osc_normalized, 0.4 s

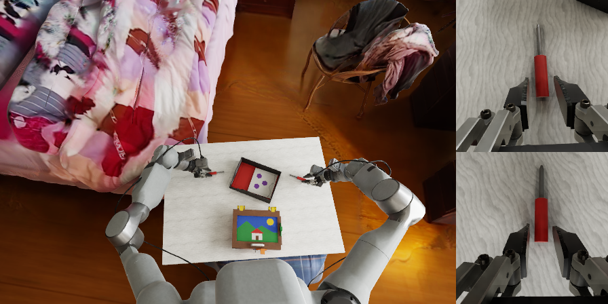R 537 -344 42, 23 49 -84, 91 -41 0, 26. L 600 111 44, 5 -54 -84, -99 -10 0, 25. Camera 49 49 1391, 44 -2 -90, -6 -100 -1

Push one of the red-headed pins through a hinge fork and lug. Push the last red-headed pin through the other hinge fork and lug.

[0.001, -0.001, -0.004, 0.000, 0.000, 0.000, 0.54, 0.004, -0.002, -0.002, 0.000, 0.000, 0.000, 0.56]
